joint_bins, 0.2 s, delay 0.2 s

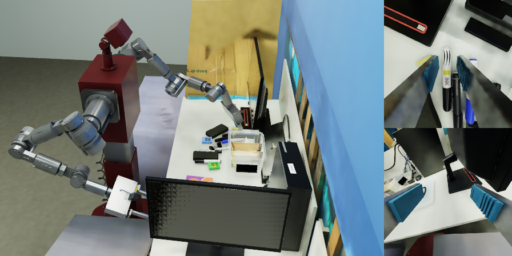R joints 32 -100 84 123 -24 3 -148, 227 -385 163, 93 0 -36, -12 -94 -32, 74. L joints -126 -79 136 -72 -10 83 -66, 569 373 55, 36 19 -91, 47 -88 0, 29. Camera 503 -1498 1314, -9 82 -56, 99 10 0

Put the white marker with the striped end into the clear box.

128 128 128 128 128 128 128 255 128 128 128 128 128 128 128 97
